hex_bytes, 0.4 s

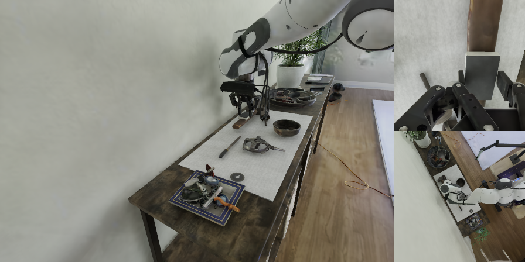R 194 350 844, 10 99 13, -81 1 58, 45. Camera 408, -3 45 89, 100 7 0

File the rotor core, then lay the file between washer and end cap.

7F88037CA80480581428F
